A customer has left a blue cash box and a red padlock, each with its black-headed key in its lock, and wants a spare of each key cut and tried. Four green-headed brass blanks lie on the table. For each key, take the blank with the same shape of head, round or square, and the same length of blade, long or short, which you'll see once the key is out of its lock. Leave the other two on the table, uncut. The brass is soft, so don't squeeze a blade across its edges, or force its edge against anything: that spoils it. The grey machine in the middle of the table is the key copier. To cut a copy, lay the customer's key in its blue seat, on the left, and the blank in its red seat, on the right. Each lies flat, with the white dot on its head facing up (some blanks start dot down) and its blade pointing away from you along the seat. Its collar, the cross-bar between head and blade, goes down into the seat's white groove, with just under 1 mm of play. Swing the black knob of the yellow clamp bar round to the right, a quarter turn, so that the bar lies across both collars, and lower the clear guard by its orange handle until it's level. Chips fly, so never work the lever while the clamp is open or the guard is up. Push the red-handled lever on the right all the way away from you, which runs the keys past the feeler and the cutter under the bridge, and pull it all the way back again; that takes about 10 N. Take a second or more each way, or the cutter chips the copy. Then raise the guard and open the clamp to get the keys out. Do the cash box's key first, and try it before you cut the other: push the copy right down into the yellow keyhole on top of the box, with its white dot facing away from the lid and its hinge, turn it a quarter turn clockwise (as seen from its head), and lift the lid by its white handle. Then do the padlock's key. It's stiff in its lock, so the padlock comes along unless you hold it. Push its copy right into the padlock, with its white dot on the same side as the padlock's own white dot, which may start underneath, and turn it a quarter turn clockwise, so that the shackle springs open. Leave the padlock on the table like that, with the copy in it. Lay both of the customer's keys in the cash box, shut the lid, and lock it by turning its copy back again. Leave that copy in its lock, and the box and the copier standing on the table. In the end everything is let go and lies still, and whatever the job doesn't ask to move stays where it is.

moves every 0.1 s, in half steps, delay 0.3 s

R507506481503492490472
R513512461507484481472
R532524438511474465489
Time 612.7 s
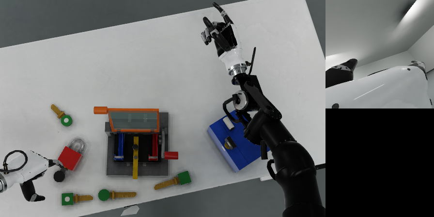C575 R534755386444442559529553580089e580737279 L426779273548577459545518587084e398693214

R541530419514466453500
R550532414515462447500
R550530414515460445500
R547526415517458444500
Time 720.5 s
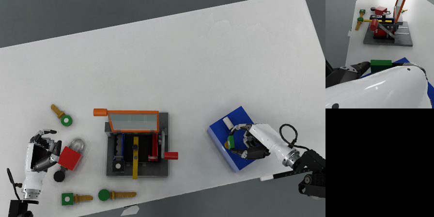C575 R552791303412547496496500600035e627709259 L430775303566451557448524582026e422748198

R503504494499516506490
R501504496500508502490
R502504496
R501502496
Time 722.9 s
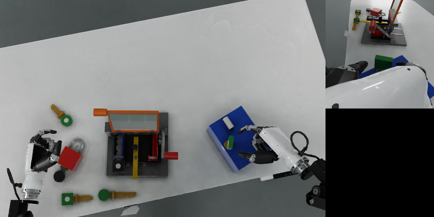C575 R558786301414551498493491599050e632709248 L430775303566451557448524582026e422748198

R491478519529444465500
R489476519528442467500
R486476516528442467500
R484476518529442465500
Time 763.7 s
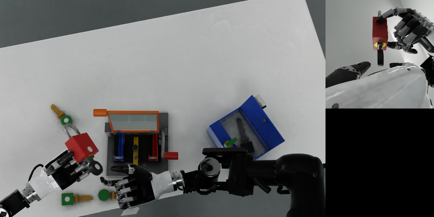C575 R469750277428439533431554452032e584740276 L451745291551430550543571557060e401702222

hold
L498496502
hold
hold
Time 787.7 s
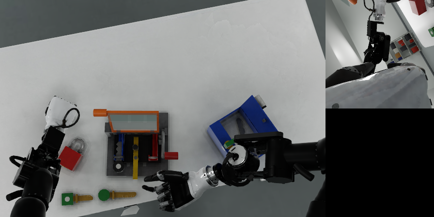C575 R491770273402496519486585450023e599712283 L425816325493600499533503594053e430725247

hold
hold
hold
L500500500498500500460
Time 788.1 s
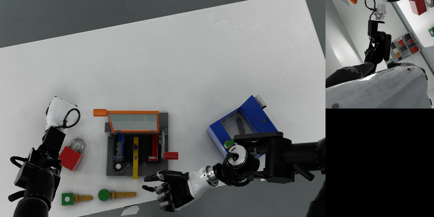C575 R491770273402496519486585450023e599712283 L425817325493600499533503594053e431726247

L500500500498502500460
L500500500500500500467
L498500500500500500472
L498500498500500500472
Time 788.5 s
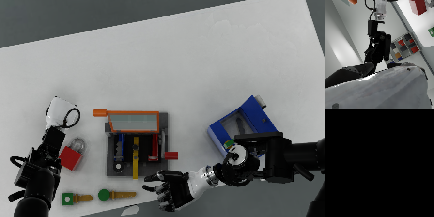C575 R491770273402496519486585450023e599712283 L425817325494600499533503594035e431726247

L498500500500500500472
hold
hold
hold
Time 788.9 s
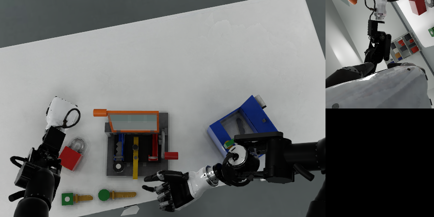C575 R491770273402496519486585450023e599712283 L425817325494600499533503594033e431726247

hold
R523502497499502504500 L500480500
R545506492501504506500 L500458500
R583516485503504510500 L505432480504506502490
R607516482506506517500 L515420460506512503490
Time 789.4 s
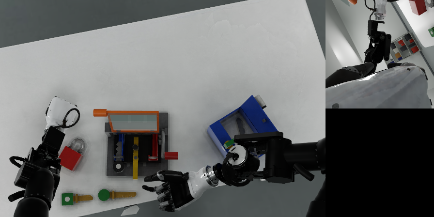C575 R491770273402495519486585450023e600712282 L426817325494600499533503594033e430725247

R613522484504508515500 L537434432508520501490
R607520484502508512500 L549450418510526503490
R580518490501506508500 L566464410508530503490
R559516494501504506500 L577466417510530501490
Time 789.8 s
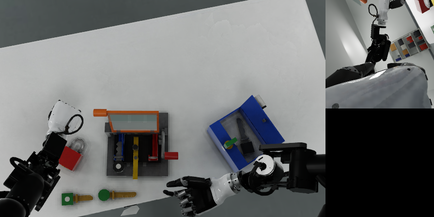C575 R508772269403483520476585454023e611713275 L431806318493600501540502592033e420711245

R529508498 L590470429508530501490
R510506499 L597472434506530503490
L604474447505530505490e502504502
L613478454503530504490e507516505
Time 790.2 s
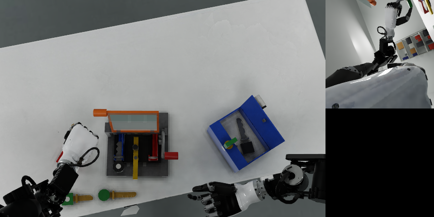C575 R522774267406476522468584456023e619712268 L446800300491599508559498581033e414702242

L613488452500530502490
L617490453498532502490
Re493494509 L624490464496534499490
Re493492511 L627492472495536495490e537526525
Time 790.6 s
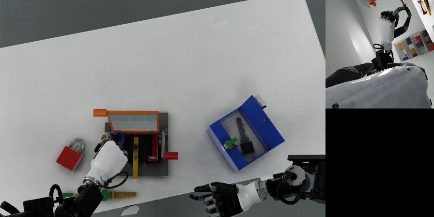C575 R523774267406476523468584456023e619712268 L467795290490598514575498566033e415702243

L587522497495526495490e530544514
L540558515494512499490
L517556522
L512542516
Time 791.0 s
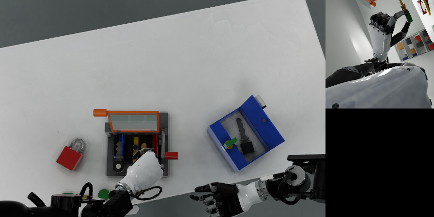C575 R523774267406476523468584456023e619712269 L491793284494599513588499547033e422706249

L505524507
L502510500
hold
hold
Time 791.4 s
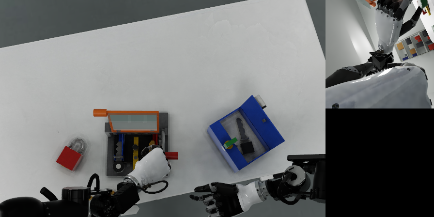C575 R523774267406476523468584456024e619712269 L494803287495599512590500544033e427713250

hold
L500502500
L500504500
L500506500
L500506500
L500506500
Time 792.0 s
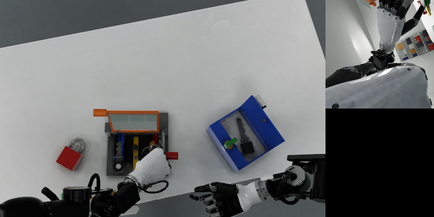C575 R523774267406476523468584456024e618712269 L494804287495599512590500544033e428713250

L500506500
L500506500
L500506500
L500506498
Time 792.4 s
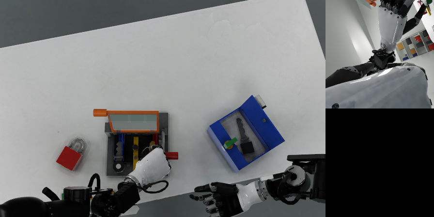C575 R523774267406476523468584456024e618712269 L494805288495599512590499544033e428714250

L500506498
L500506500
L500506500
L500506500
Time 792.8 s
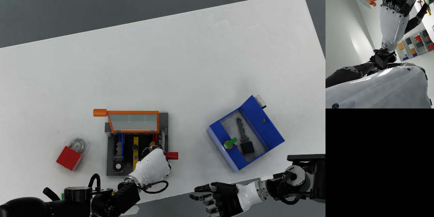C575 R523774267406476523468584456024e618712269 L494806287495599512590500544033e428715250

L500506500
L500506500
L500500500
hold
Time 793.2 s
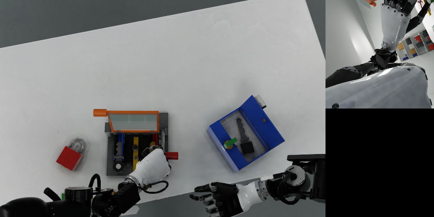C575 R523774267406476523468584456024e618712269 L494807288495599512590499543033e429716250

hold
hold
L498498500500500500517
L498500500500500500517
L500500500500500500513
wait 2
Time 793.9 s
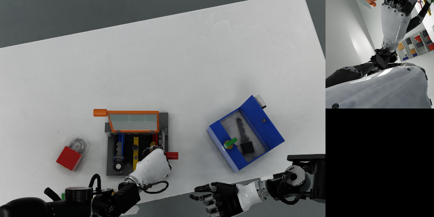C575 R523774267406476523468584456024e618712269 L495807287495599512590499543037e429716250

hold
hold
L500478498
L499456494
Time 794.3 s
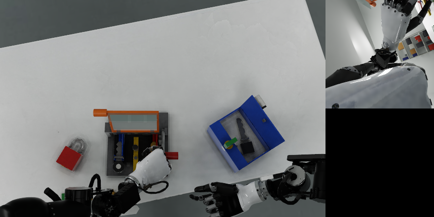C575 R523774267406476523468584456024e618712269 L494807287495599512590499543039e428715250

L493442491496490483500
L486440484488482466500
L478462483478472455500
L476484485470466450500
L472496484462464453500
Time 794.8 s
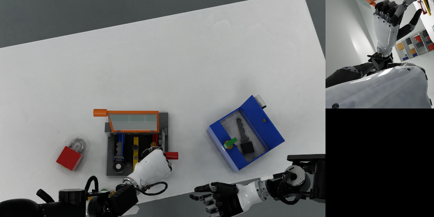C575 R523774267406476523468584456024e618712269 L495798285503600509588493547039e424712248

L470496482455466456500
L470490484453468462500
L468488486448468467500
L467484488445468471500
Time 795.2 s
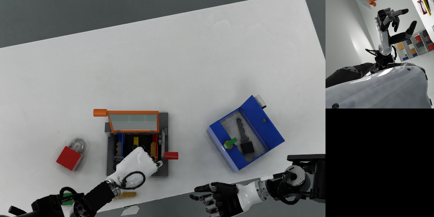C575 R523774267406476523468584456024e618712269 L492793281539592489569479569039e414712239

L467482490445468475500
L469480490443468476500
L469480490443470476500
L471482492445468477500
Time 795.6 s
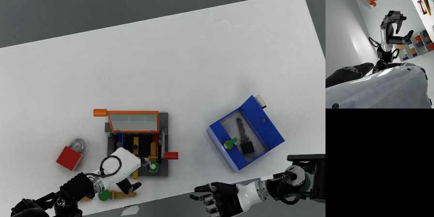C575 R523774267406476523468584456024e618712269 L487790278565570469547496588039e409711233

L470482496444466479500
L476486497444464479500
L478488501446462479500
L480488499444464479500
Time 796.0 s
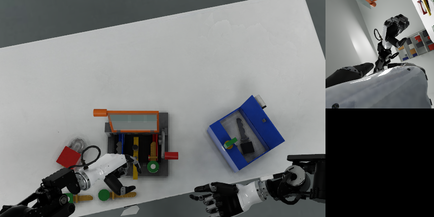C575 R523774267406476523468584456024e618712269 L482786276583540462528529592039e406709229

L480488501444464479500
L482488502446462479500
L482490500446462479500
L484492502447462477500
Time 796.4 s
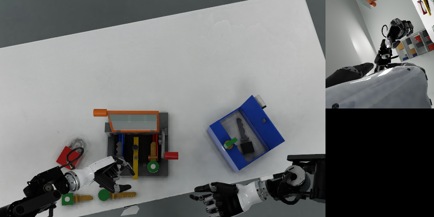C575 R523774267406476523468584456024e618712269 L479782276597511476512562577039e404708227

L487496504447462477500
L491502507447462475500
L495504507449462473500
L499508508451460471500
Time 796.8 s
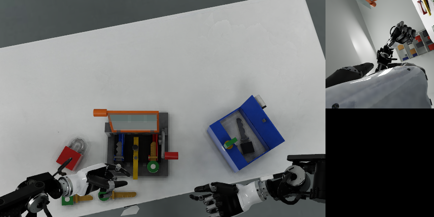C575 R523774267406476523468584456024e618712269 L476779276599489505507587549039e403709225

L499510508449460471500
L499510506449462473500
L501508506449462473500
L503508504449460471500
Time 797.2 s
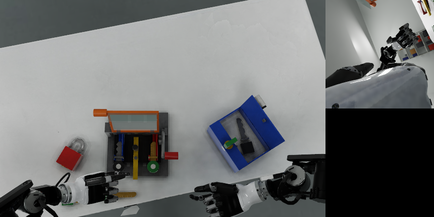C575 R523774267406476523468584456024e618712269 L475779278589477540517597517039e403711224

L501510504450460469500
L503514504450462467500e504512499
L507518505450462465500e506516503
L515518510455464462500
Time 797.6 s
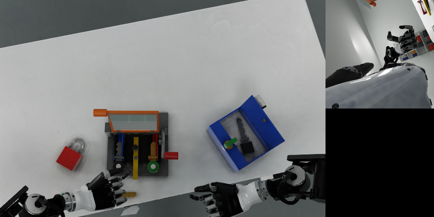C575 R523774267406476523468584456024e618712269 L475780281567482572537592489039e403715221

L517526506457464460500
L516534502457464460500
L518532502455464458500
L518532502455462458500
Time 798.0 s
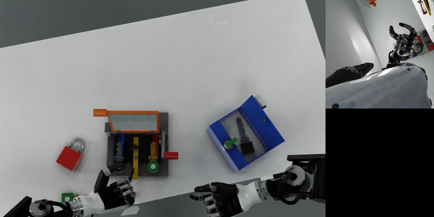C575 R523774267406476523468584456024e618712269 L476783284540496592565572475039e405719220

L518530504455462460500
L518530502455464460500
L520528503457464458500e522548467
L519534512462468463500e530550474
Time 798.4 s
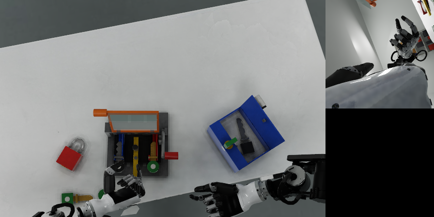C575 R523774267406476523468584456024e618712269 L478788286514519597589540480039e408728217

L518544516464474467500
L512536530482486484500
L508526533497498496500
L505512523e520520501
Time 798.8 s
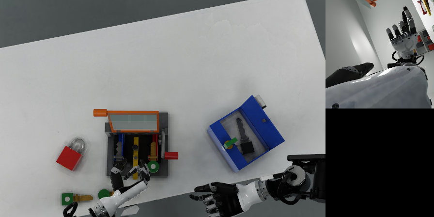C575 R523774267406476523468584456024e618712269 L481794290499545589599509497039e412736213

L503500510e509514491
L505508493
L502506496
L500502498
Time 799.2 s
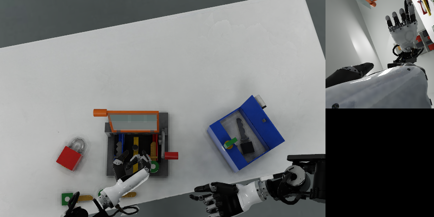C575 R523774267406476523468584456024e618712269 L481797296498549587600505500039e417740215

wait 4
L501506510
L499512520
L503510527
L503508527
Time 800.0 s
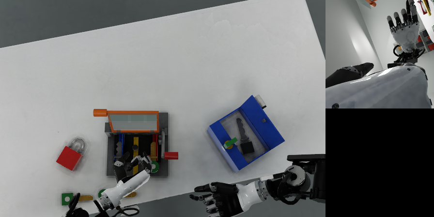C575 R523774267406476523468584456024e618712269 L482799295498550587600505500039e417741214

L503506521e518516500
L504502517e517516494
L506510501
L504504501
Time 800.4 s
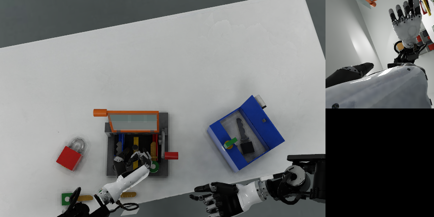C575 R523774267406476523468584456024e618712269 L481801300498549587600505500039e420743217

hold
hold
hold
L500498502500498500460
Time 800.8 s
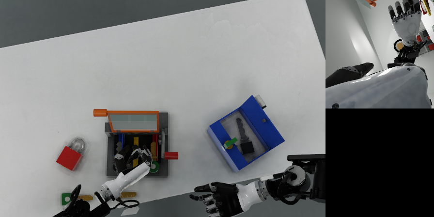C575 R523774267406476523468584456024e618712269 L481802301498550587600505500040e422745216

L500498502500498500460
L500500500500500500484
L498500500500500500490
L498500500500500500490
L498500500500500500490
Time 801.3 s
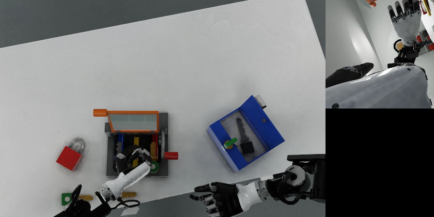C575 R523774267406476523468584456024e618712269 L482802301498550587600505500015e422745216

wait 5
L504500501
L508500501
L514500498
L521500497
L525500491498502500490
L528500487
L527500481e509514479
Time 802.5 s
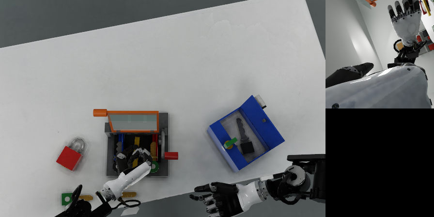C575 R523774267406476523468584456024e618712269 L482802301497550587600505501015e422745216

L525500475498504500490e507514475
L522500471
L514500474496502498490
L507500479
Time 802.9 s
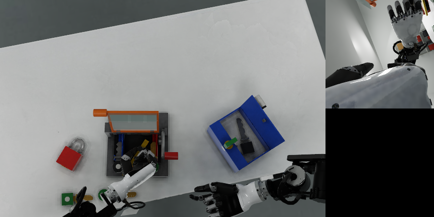C575 R523774267406476523468584456024e618712269 L486802299497550587600506500015e423746214

L504500484
L501500492
hold
hold
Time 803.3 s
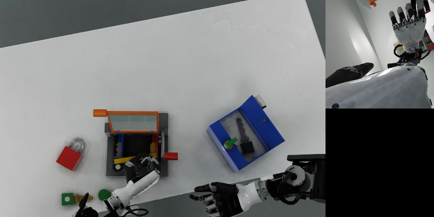C575 R523774267406476523468584456024e618712269 L488802294499552586600505499015e423747211

hold
R500500500500500500527 L502500498500500500530
R500500500500500500527 L502500498500500500530
R500500500500500500514 L500500500500500500519
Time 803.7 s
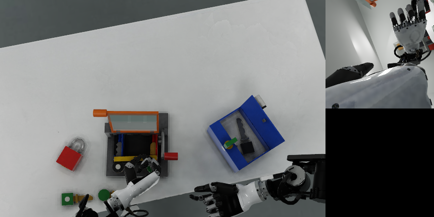C575 R523774267406476523468584456024e618712269 L488802294499552586600505499015e423747211

R500500500500500500505 L500500500500500500506
hold
hold
hold
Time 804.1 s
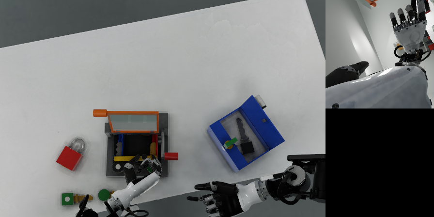C575 R523774267406476523468584456047e618712269 L489802294499552586600505499035e422747210

R490508515510506497500 L500488482
R480514530523512495500 L501476464502500502500
R476514527541512493500 L499466464511506528500
R475516523556512491500 L502460472520512551500
R478510511564510490500 L487454494527516558500
R482504500566508488500 L472456511528520560500
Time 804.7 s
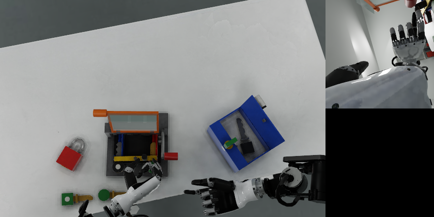C575 R520776271406476525469590470047e618713269 L489798289497550587600509498035e420745208

R485502494566506488500 L449456524532520563500
R487504492566504486500 L436454530535522559500
R492508497565504484500 L427458535537522559500
R494508499565504484500 L422460538539520559500
